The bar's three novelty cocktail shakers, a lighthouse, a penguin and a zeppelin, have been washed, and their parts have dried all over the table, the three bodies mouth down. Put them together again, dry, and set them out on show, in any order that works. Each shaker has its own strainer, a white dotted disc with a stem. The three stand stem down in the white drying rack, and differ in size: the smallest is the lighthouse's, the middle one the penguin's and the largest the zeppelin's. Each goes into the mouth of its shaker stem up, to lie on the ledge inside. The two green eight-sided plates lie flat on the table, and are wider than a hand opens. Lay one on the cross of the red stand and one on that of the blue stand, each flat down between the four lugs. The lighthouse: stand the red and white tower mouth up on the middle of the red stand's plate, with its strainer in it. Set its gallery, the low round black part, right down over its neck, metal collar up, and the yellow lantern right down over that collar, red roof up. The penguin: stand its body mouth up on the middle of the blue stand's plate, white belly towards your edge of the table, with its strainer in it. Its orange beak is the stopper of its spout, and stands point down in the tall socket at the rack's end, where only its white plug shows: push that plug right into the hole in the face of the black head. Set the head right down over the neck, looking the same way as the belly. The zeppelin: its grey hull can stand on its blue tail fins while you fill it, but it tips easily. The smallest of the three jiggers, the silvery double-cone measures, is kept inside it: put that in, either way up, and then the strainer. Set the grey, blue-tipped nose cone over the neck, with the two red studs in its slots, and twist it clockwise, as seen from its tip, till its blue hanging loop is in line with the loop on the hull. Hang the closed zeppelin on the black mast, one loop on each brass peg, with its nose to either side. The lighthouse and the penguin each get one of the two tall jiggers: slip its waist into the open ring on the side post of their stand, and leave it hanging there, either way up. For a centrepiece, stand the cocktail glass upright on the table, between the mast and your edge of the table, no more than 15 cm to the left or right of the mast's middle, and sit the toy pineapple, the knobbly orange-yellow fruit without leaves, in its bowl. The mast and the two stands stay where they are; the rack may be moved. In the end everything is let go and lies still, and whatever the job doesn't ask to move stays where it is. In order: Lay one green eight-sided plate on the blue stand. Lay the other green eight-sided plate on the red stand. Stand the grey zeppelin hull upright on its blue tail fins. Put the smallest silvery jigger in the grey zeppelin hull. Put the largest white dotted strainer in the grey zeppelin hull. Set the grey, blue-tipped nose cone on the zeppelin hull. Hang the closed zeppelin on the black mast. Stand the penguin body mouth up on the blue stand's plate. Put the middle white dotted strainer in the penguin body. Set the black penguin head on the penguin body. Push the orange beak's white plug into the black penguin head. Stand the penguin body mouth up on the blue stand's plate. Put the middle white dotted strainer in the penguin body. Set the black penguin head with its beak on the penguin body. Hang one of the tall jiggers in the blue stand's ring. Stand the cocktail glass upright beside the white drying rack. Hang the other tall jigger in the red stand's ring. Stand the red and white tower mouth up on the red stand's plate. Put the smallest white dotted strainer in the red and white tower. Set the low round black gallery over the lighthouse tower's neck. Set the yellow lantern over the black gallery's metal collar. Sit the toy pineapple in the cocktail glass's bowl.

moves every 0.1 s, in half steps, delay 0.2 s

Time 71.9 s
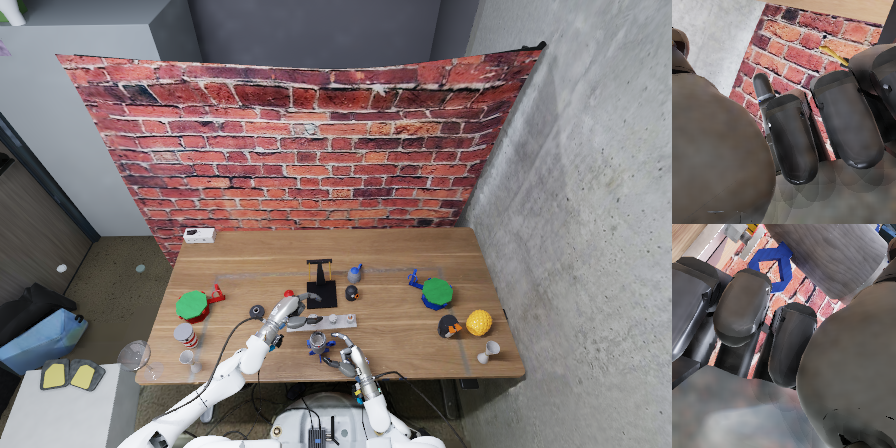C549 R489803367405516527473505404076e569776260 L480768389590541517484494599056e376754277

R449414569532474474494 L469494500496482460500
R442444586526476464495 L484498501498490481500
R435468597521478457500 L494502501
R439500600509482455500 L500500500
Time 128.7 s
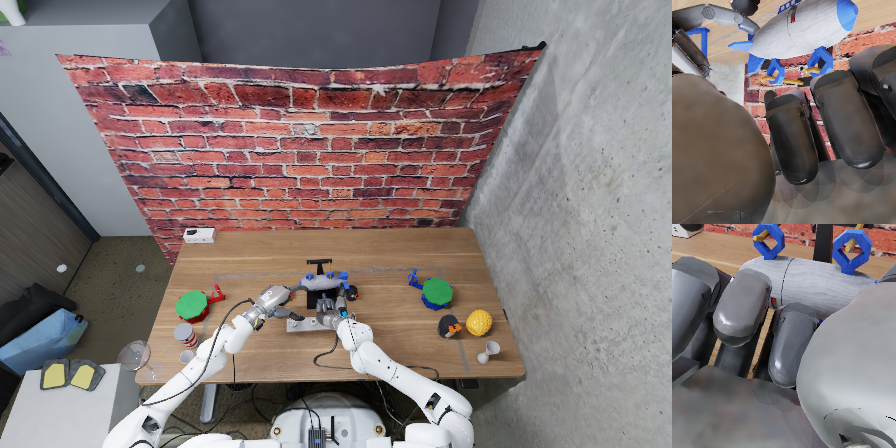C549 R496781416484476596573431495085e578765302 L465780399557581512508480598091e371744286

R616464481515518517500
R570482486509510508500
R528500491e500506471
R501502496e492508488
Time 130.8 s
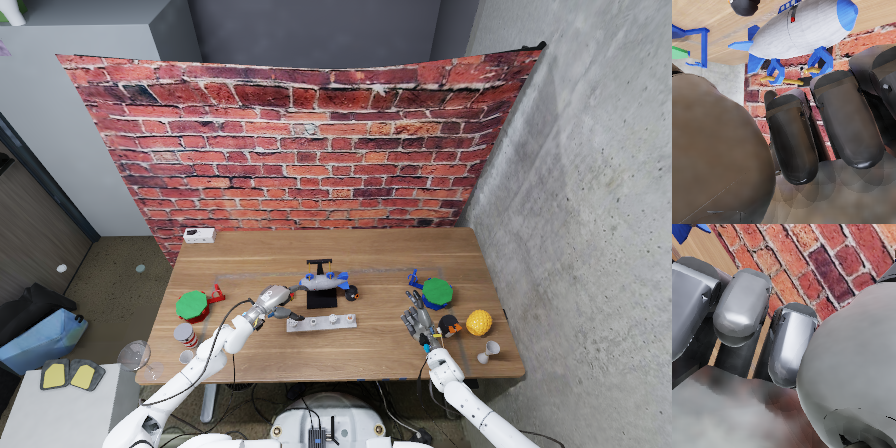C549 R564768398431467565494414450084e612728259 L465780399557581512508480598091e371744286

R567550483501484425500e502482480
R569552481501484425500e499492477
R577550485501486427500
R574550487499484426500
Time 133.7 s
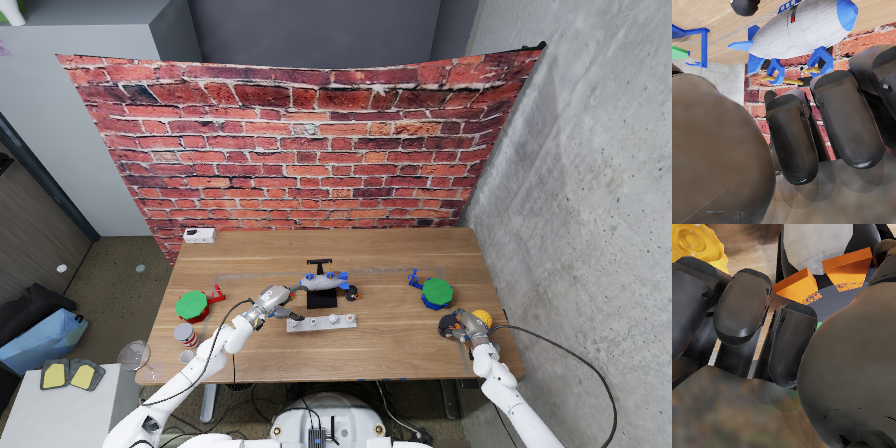C549 R607809391474594522436500423061e613724262 L465780399557581512508480598091e371744286

R500492500
R500486500
R500474502
R500466502e495522476
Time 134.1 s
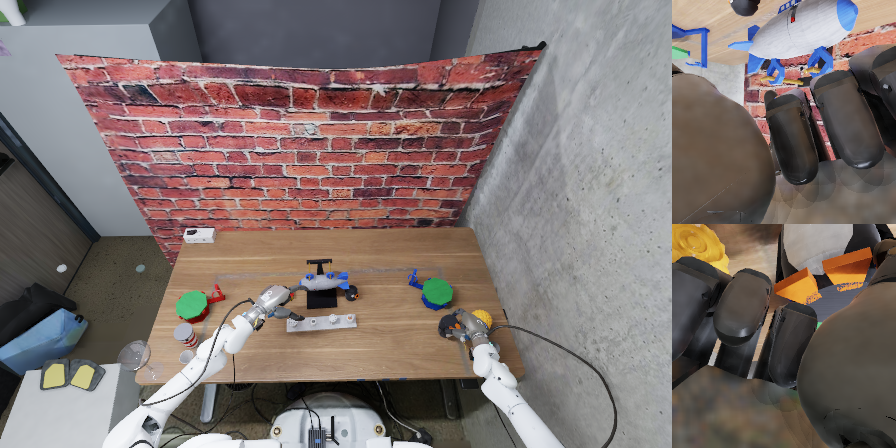C549 R607808391474594521436500423061e613724261 L465780399557581512508480598091e371744286

R500476502e494522480
R501486506
R501490506
R501494504
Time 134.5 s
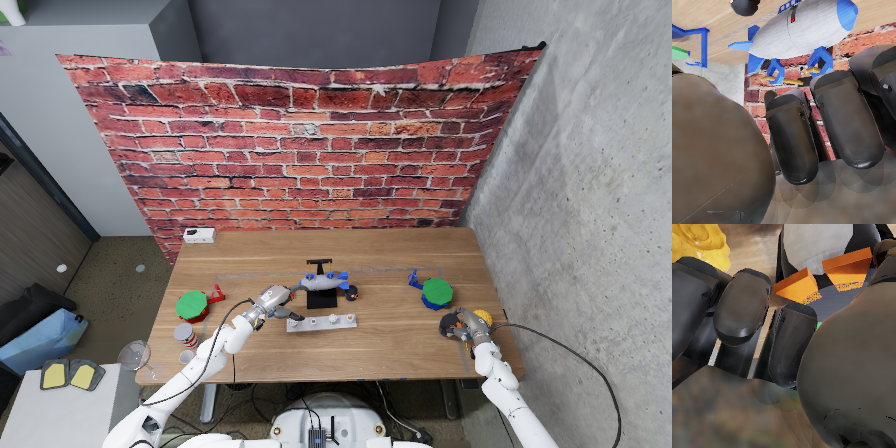C549 R607805390474594521436500423061e612726259 L465780399557581512508480598091e371744286

R501494504
R499496504
hold
hold
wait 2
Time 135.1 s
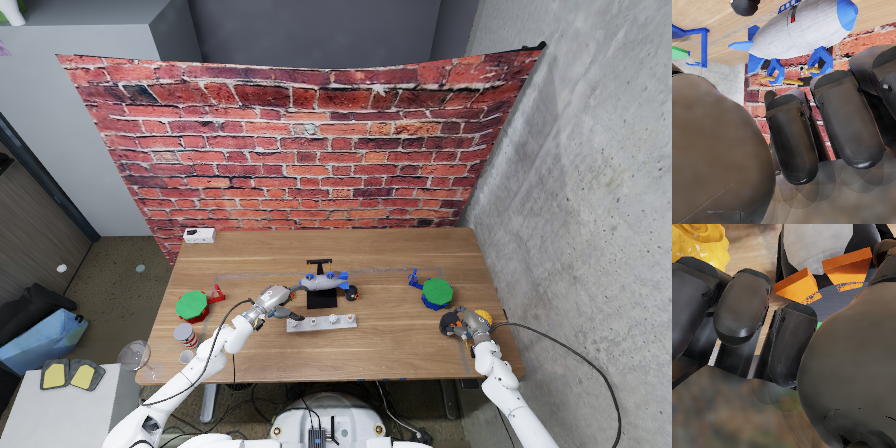C549 R607804391474594522436500423061e612726259 L465780399557581512508480598091e371744286

R489496496500504502490
R475494491499508504490
R450490494501512506490
R433488501501516506490e491530496
R409492506501514506490e489540512
R394494511503512507490
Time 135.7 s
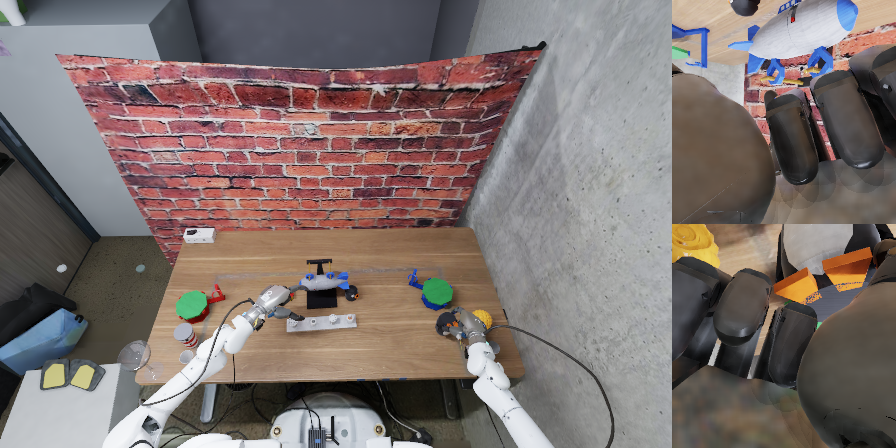C549 R600803390474594524429498430061e612729259 L465780399557581512508480598091e371744286

R388504510503508505490
R384514507504506503490
R407518506
R429516508504498503490
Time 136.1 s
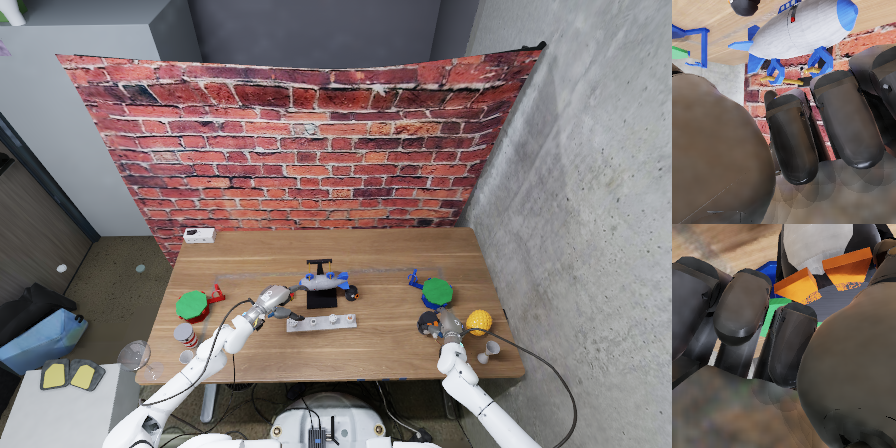C549 R581804391475593528423498437061e609737263 L465780399557581512508480598091e371744286

R466508507e486530509
R487504502e492518500
hold
hold
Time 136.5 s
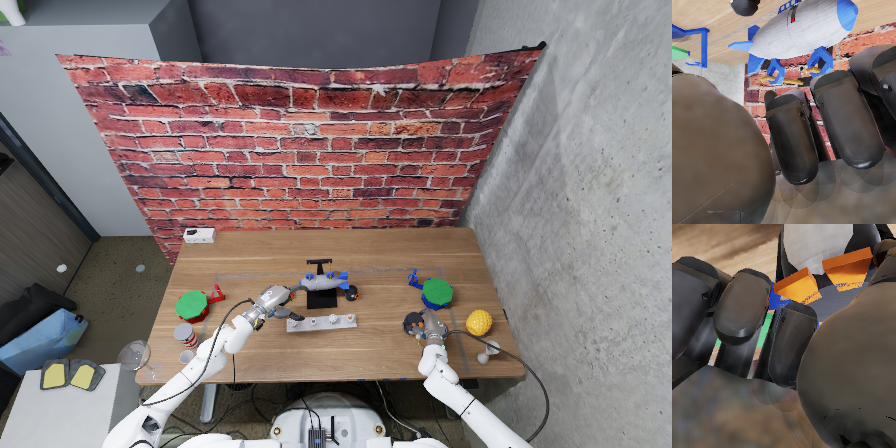C549 R572806392473592529423498436061e607743267 L465780399557581512508480598091e371744286

hold
R500504500498502498490
R500508498
R496510499498500500490
R496512499496500499490
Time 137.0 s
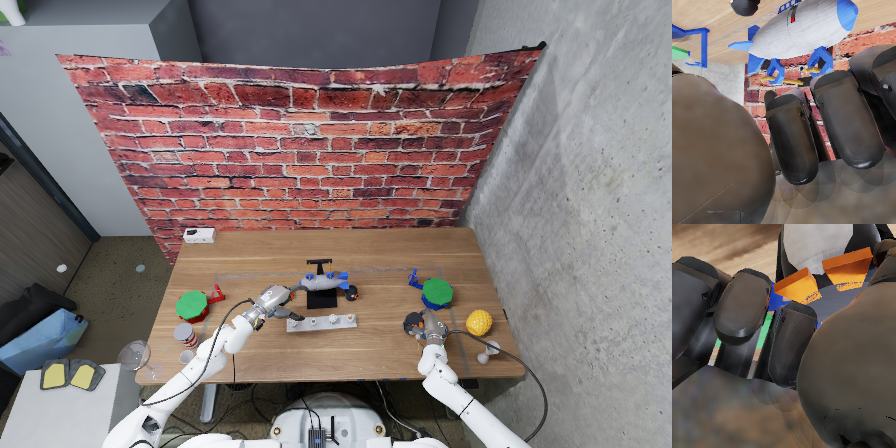C549 R572806392474592529423498437061e606744267 L465780399557581512508480598091e371744286

R500510500
R500508500
R500510500
R500510500
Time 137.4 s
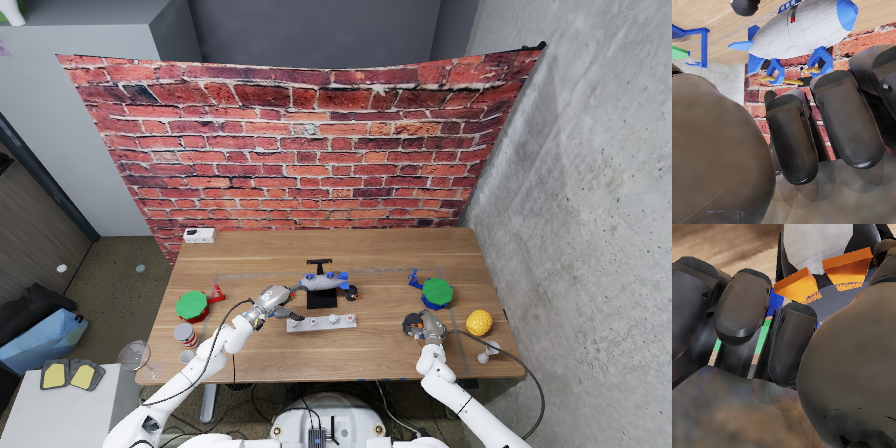C549 R572808392475593527423498437061e606744268 L465780399557581512508480598091e371744286

R500504500500500500524
R500504500500500500524
R500504500500500500518
hold
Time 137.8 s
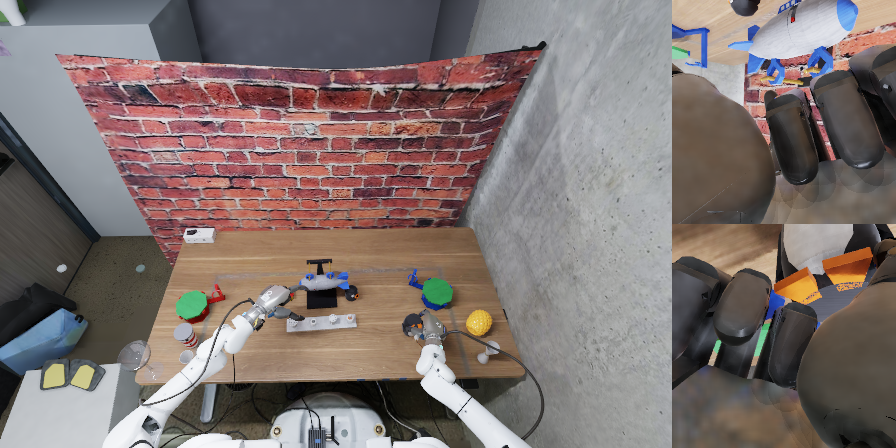C549 R572809392475593527423498437076e606744269 L465780399557581512508480598091e371744286

hold
hold
hold
hold
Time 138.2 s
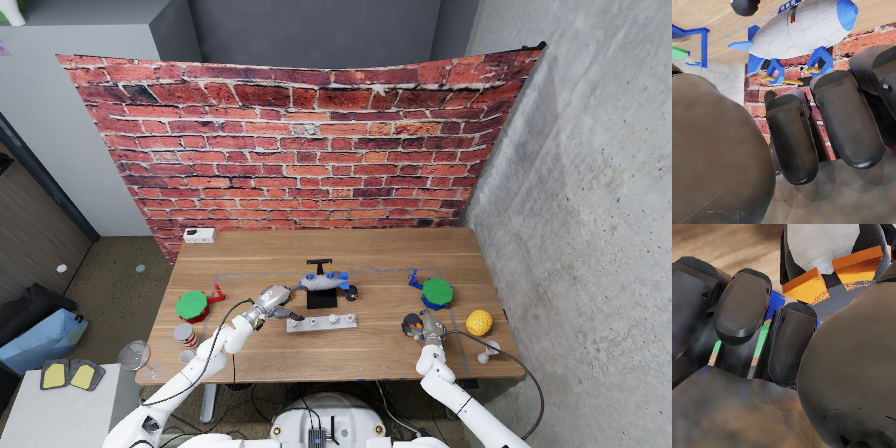C549 R572809392475593527423498437079e606744268 L465780399557581512508480598091e371744286

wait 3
R501488496
R504478493
R509462487
R513452484
R514446491503498505500
R513448497504498509500
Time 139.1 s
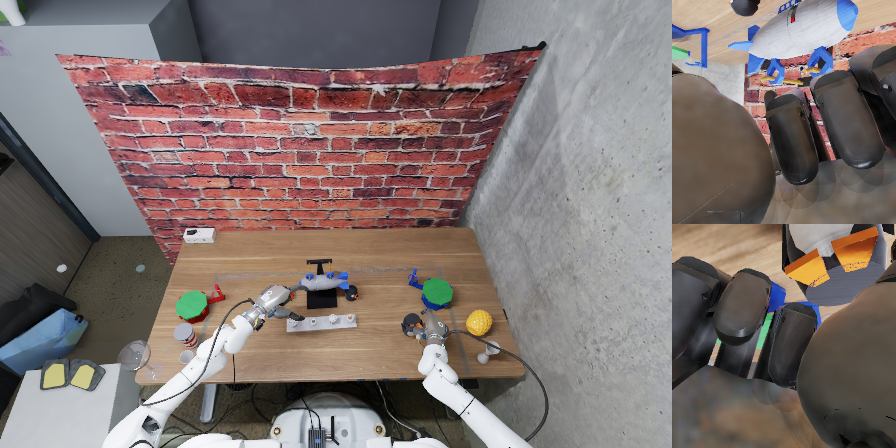C549 R573804391475593527423497437079e607742266 L465780399557581512508480598091e371744286

R511478518513496525500
R504502540522492541500
R519526528524492542505
R525526519525492536505
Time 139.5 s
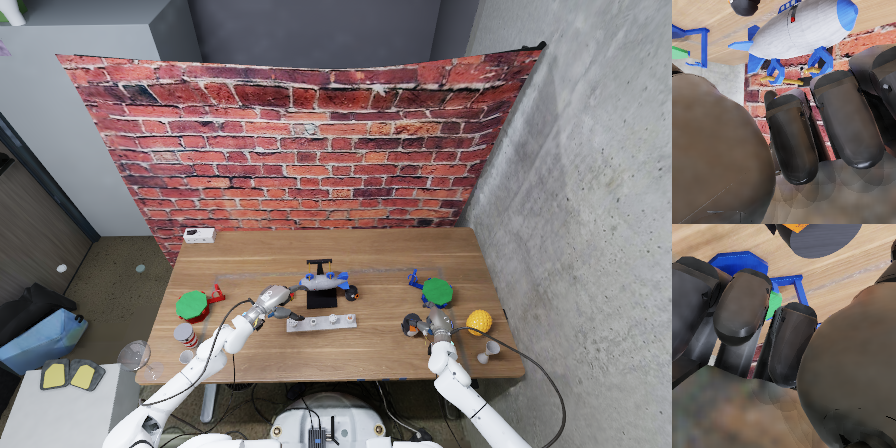C549 R572796395457583535427491432079e607741259 L465780399557581512508480598091e371744286

R524524501529488530500
R527520489531488527500
R528520471532490521500
R527522459533490517500
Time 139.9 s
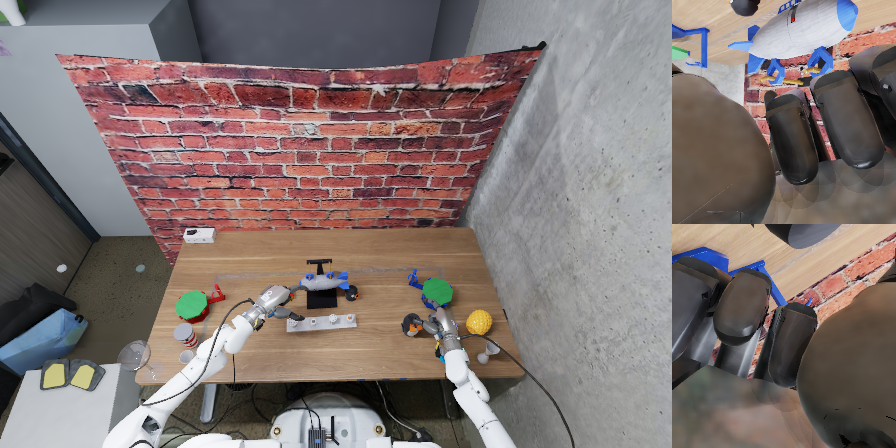C549 R576797397436561546437491423083e601750254 L465780399557581512508480598091e371744286

R514552452529496520500
R504578452526504524500
R492580480518510522500
R489566512511514518500
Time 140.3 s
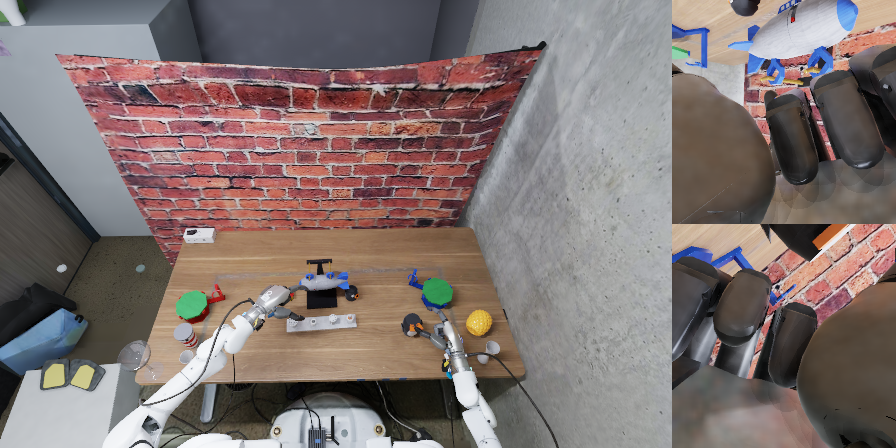C549 R578805387427540555440501420083e592760255 L465780399557581512508480598091e371744286

R492526521506508511500
R498506512
R503496505
hold
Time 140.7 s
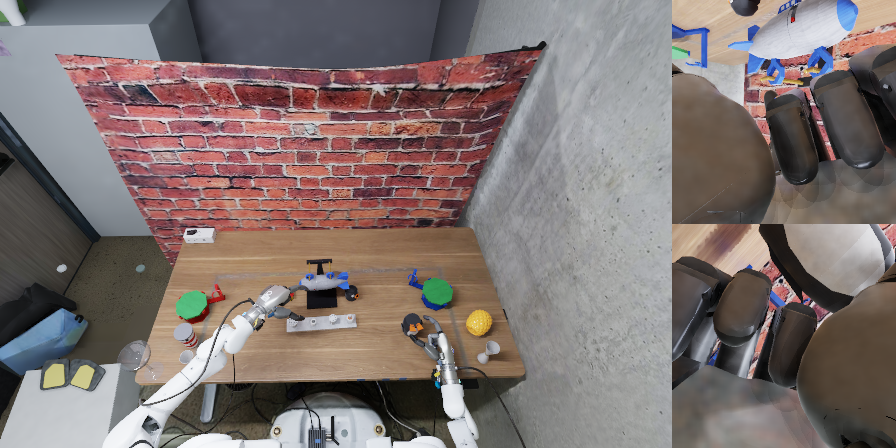C549 R576813388427531561436500423083e582769261 L465780399557581512508480598091e371744286

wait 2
R490508510
R478518520
R471518521
R478512518
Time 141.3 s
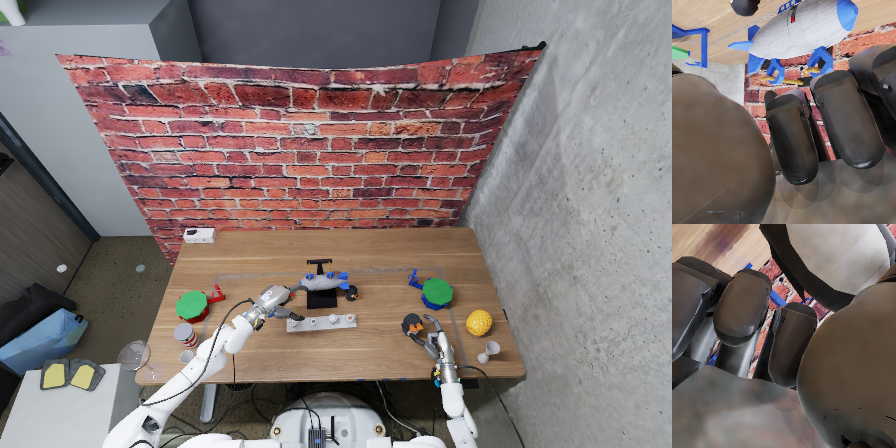C549 R575815390427531561436500423083e581770263 L465780399557581512508480598091e371744286

R487508512
R492506509
R495504505498500498460
R498500502498500498460
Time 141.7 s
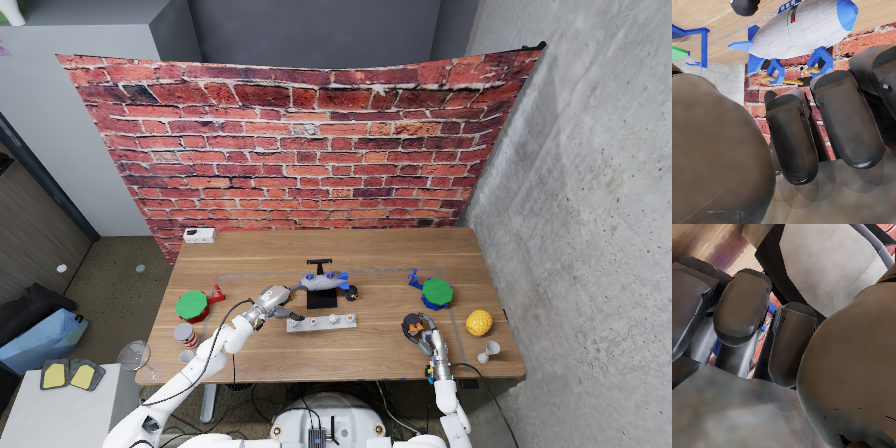C549 R572817393427531561436500423083e579772266 L465780399557581512508480598091e371744286

R500502500500500500460
R500502498500500500460
R500502500500502500460
R500496500
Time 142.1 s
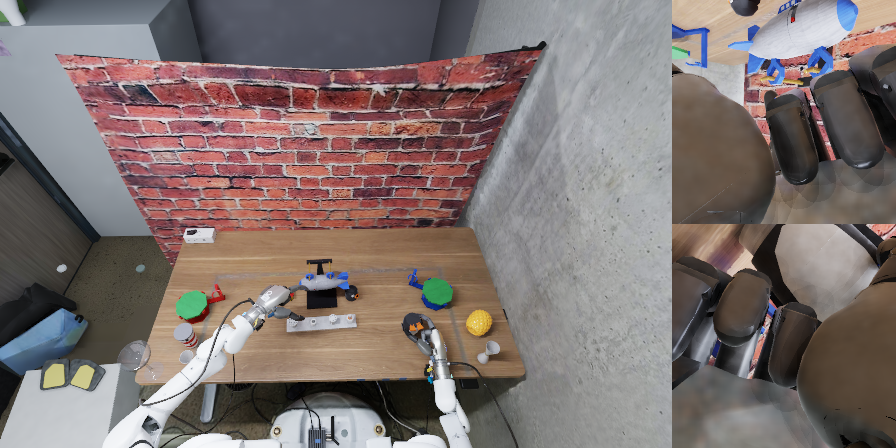C549 R571817393427531561436500423065e579772266 L465780399557581512508480598091e371744286

R500488498
R502478498
R504468501
R504466501
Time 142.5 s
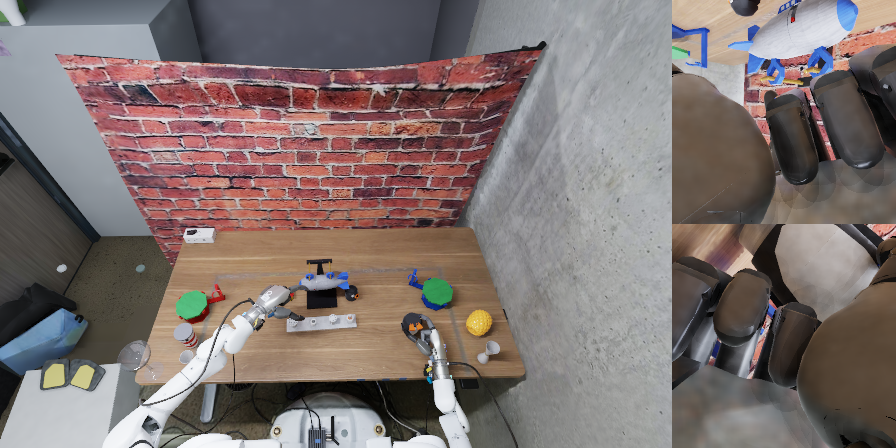C549 R571815393427532561436499423065e580771264 L465780399557581512508480598091e371744286

R502466498
R502478498
R502490498
R504496501
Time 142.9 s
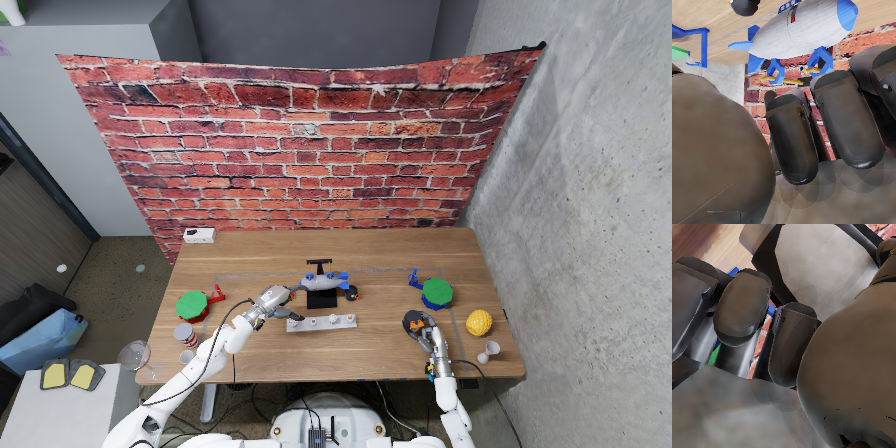C549 R571810393427531561436500423065e582770261 L465780399557581512508480598091e371744286

R504496501
R504496501
R504496503
R504496503
R502496500
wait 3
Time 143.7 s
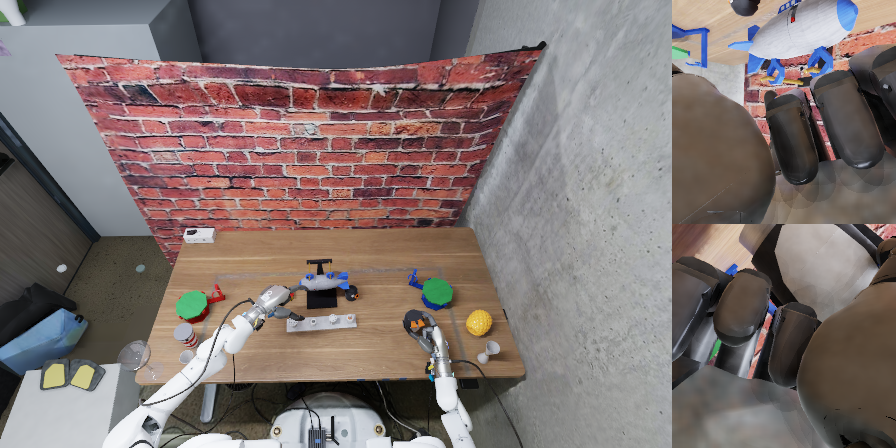C549 R571810393427531561435500424065e583769260 L465780399557581512508480598091e371744286

hold
R497498504499492485490
R494494507498486469490
R496488520501480447490
R495484525502474431490
R502480531505474425490
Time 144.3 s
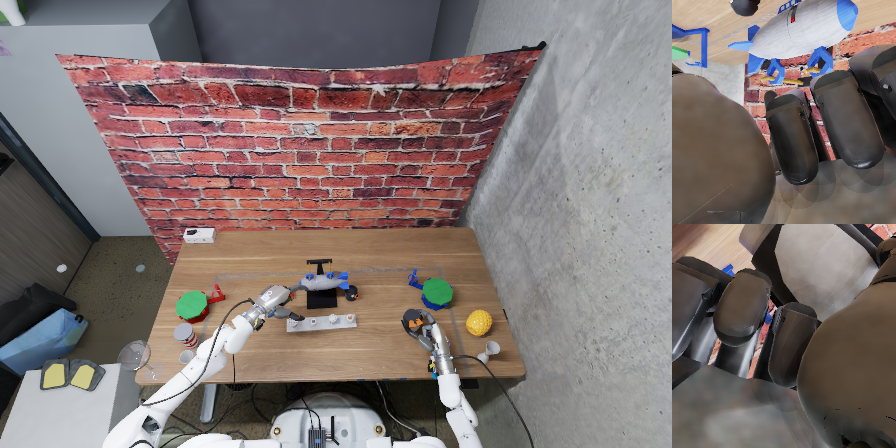C549 R570809394430547554444512418065e588765262 L465780399557581512508480598091e371744286

R505476534507476424490
R507480534509478424490
R509476537511478427490
R515478538513480425490
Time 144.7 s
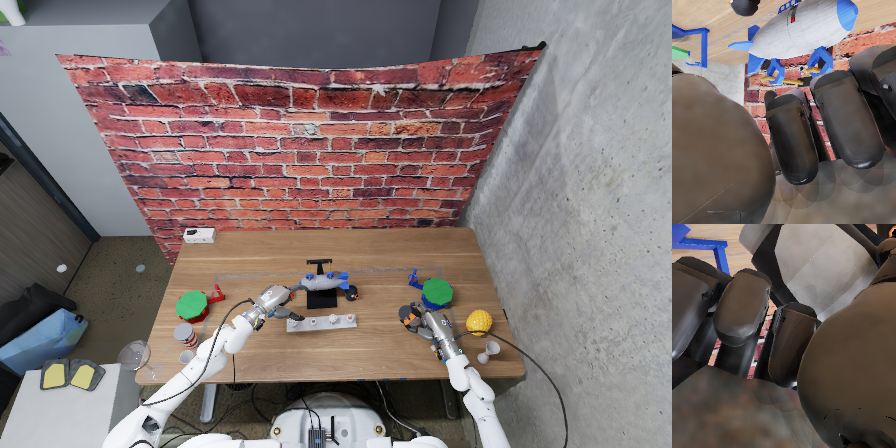C549 R570808399452575546470536412065e598756266 L465780399557581512508480598091e371744286

R517478538516482424490
R519480539518486424490
R521480539519486426490
R527480540521490427490
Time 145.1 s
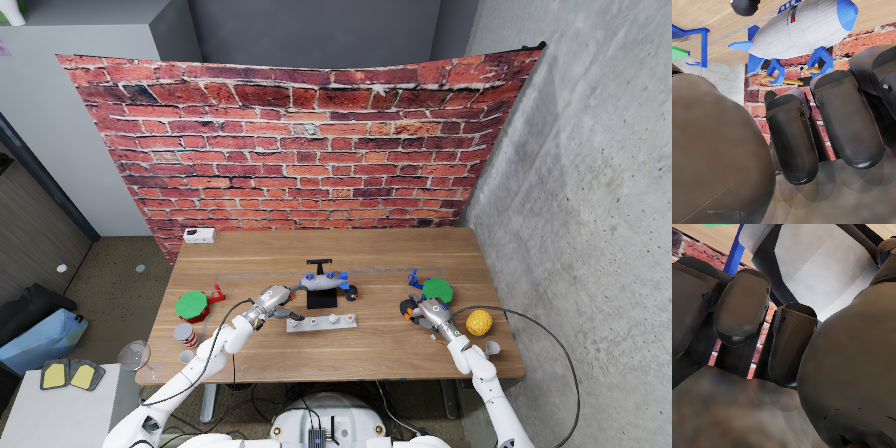C549 R574804407497586551511551415065e605746272 L465780399557581512508480598091e371744286

R532478541523492425490e507484516
R535474540527494428490
R539472541529496430490
R543472539531498429490
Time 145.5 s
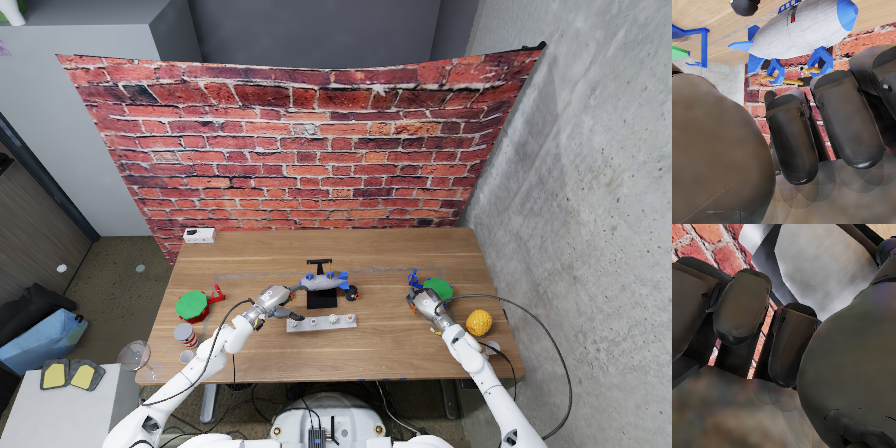C549 R582800415536566565545549425065e608741275 L465780399557581512508480598091e371744286

R543474537530500431490
R548484534529502430490
R554494534529504430490
R553508529525504428490
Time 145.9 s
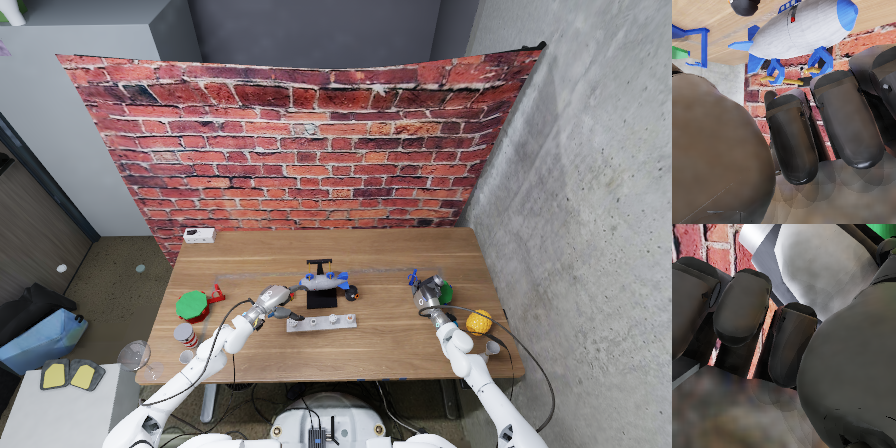C549 R591795423561524576569533435065e606743279 L465780399557581512508480598091e371744286

R552520527521504427490
R539522520514502444490
R528522514508502459490
R514506509506502479490
